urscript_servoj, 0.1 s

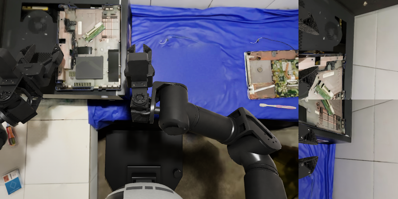R joints -45 -21 62 -113 -79 26 -82, 533 20 264, 87 3 -50, 4 -100 0, 25. L joints -13 83 -30 -126 92 9 44, 532 340 267, 87 4 -49, 5 -100 -1, 71. Camera 301 -1 843, 8 -3 -100, 1 -100 3
servoj([-0.7903, -0.3714, 1.0793, -1.9801, -1.3768, 0.4608, -1.4231]) # right
rq_move(186) # right
servoj([-0.2298, 1.4437, -0.5220, -2.2036, 1.6102, 0.1571, 0.7690]) # left
rq_move(58) # left

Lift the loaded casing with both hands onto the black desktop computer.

servoj([-0.7835, -0.3795, 1.0730, -1.9905, -1.3776, 0.4606, -1.4235]) # right
rq_move(184) # right
servoj([-0.2222, 1.4554, -0.5236, -2.2138, 1.6197, 0.1506, 0.7569]) # left
rq_move(56) # left
